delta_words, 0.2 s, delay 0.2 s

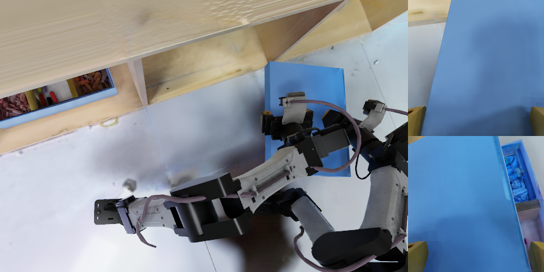R 524 663 135, -8 70 71, 94 29 -17, 76. L 351 671 141, 13 72 68, 97 -24 7, 77. Camera 784, 18 98 10, 98 -18 0

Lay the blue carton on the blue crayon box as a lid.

R right 9 down 12 away 5 tipaway 2 ccw 5 tipleft 5 open 1 L right 53 down 4 near 14 cw 2 tipright 5 close 1
